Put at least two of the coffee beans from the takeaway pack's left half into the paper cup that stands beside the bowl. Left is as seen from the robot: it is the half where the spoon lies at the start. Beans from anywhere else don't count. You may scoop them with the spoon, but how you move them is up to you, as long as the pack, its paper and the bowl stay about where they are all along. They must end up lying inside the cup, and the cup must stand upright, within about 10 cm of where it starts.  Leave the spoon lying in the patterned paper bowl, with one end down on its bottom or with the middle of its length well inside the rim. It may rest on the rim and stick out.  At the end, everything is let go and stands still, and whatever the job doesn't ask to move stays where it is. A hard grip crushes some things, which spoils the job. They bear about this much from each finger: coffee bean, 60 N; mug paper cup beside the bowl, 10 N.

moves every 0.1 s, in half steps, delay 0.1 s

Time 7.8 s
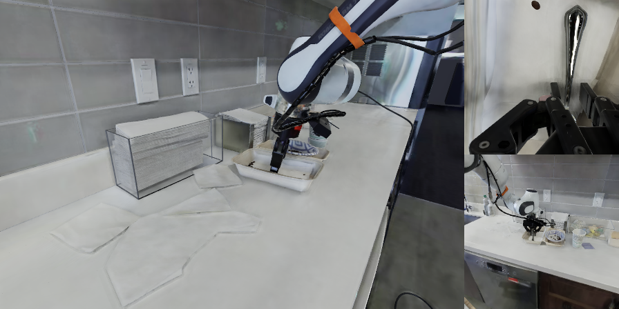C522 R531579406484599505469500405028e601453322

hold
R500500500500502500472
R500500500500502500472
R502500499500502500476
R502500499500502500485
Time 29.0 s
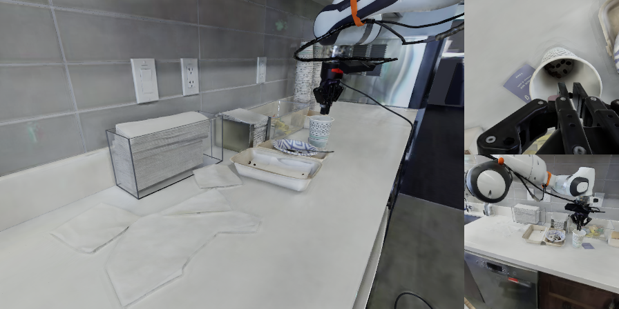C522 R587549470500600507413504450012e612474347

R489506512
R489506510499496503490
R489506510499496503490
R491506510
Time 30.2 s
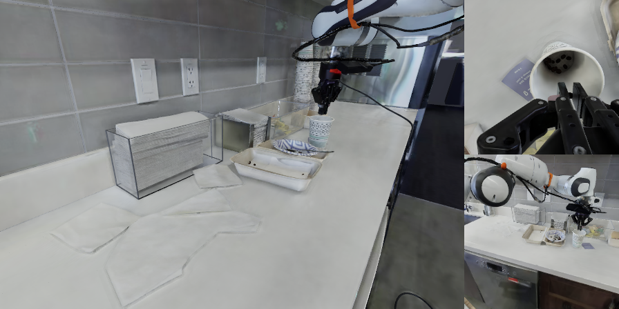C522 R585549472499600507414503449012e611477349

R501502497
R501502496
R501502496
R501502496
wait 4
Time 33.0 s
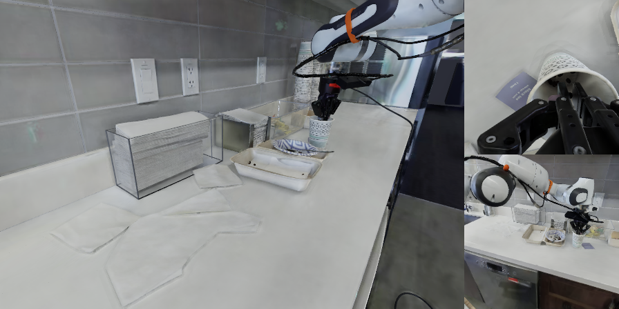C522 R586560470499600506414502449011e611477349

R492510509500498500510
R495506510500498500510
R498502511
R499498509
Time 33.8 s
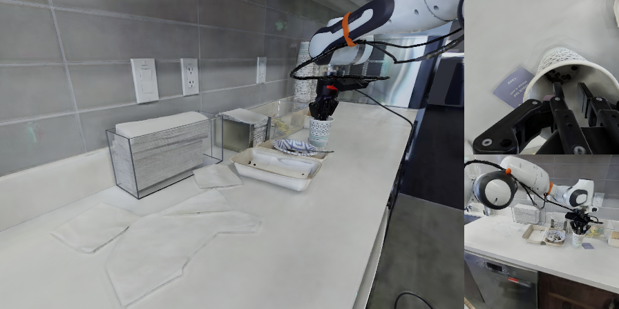C522 R584562472499600507414503448021e611479350

R504498494
R505498496
R503500497
hold
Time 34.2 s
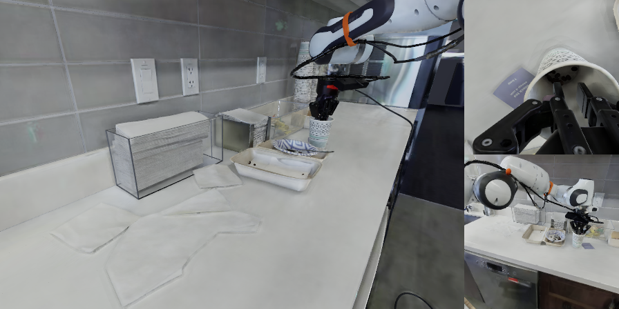C522 R585562472499600506415502448021e611479350

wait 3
R499482498
R499466496
R500434494
R501408491
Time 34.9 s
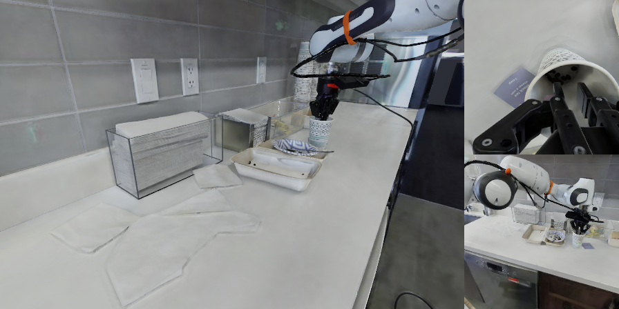C522 R585559472499600506415502448021e611479350

R504390488500500500540
R506380485500500500540
R506396487500502500540
R507416489500502500540
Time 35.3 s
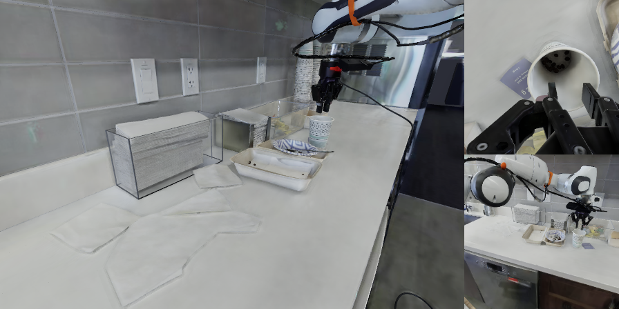C522 R585543471498600506415502448042e612476349

R506450492501502497540
R503476495499502498538
R503492495499502498529
R503498497499502498521
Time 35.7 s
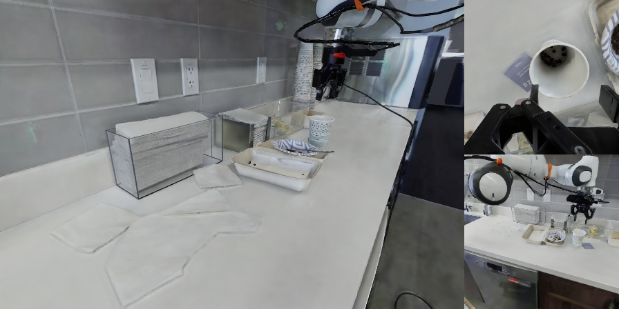C522 R585537470498600506415501448076e612475348

R504498499501502497512
hold
hold
hold
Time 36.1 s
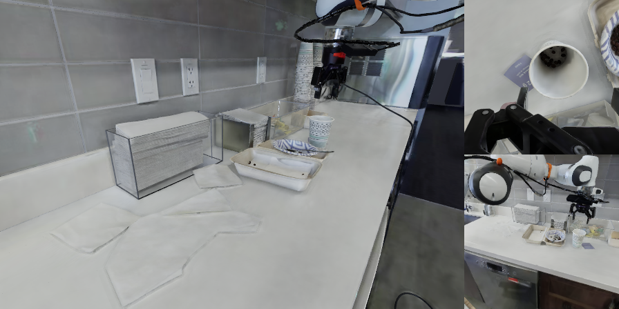C522 R585537470498600506415501448088e612475348

hold
hold
hold
hold
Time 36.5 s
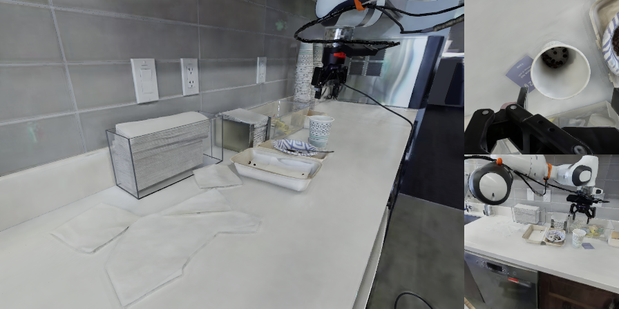C522 R585537470499600506415502448088e612475348

hold
hold
hold
hold
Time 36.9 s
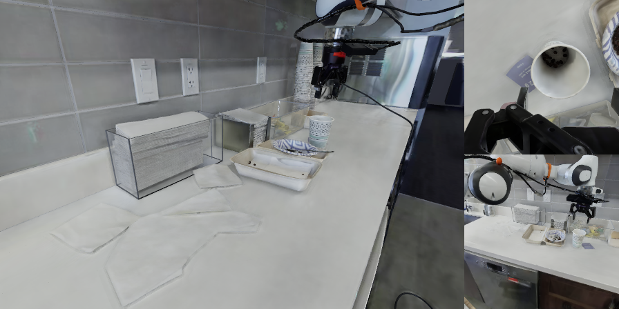C522 R585537470499600506414502448088e612475348

hold
hold
hold
hold
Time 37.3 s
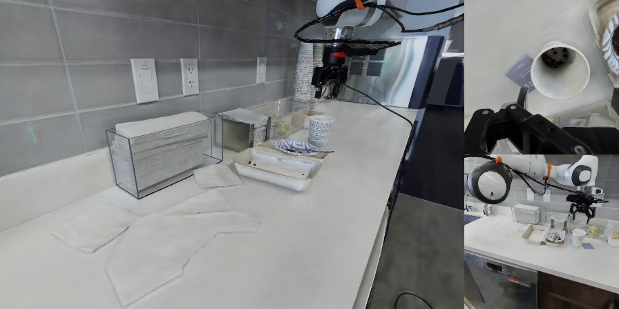C522 R585537470499600506414502448088e612474348

hold
hold
hold
hold
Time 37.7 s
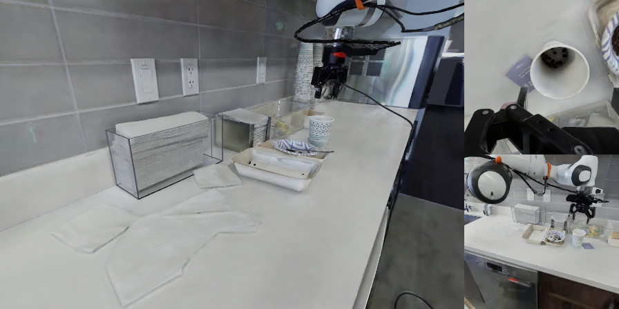C522 R585537470499600506414502448088e612474348

hold
hold
hold
hold
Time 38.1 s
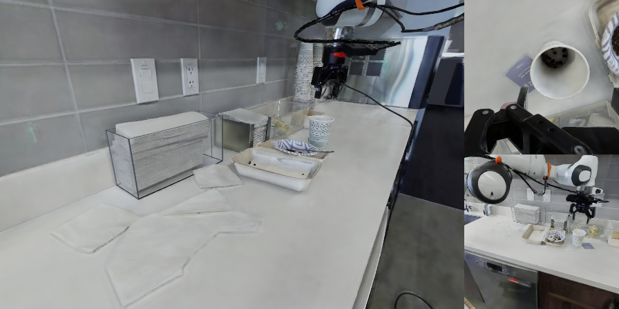C522 R585537470499600506414502448088e612474348

hold
hold
hold
hold
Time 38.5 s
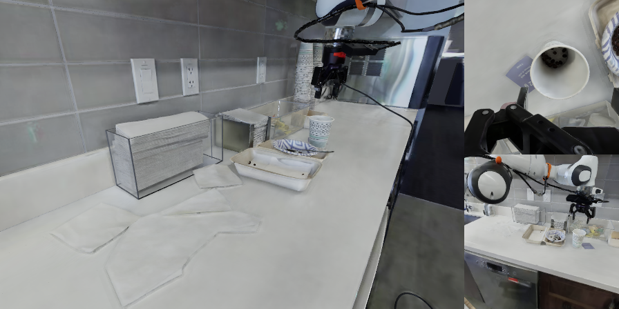C522 R585537470499600506414502448088e612474348

done
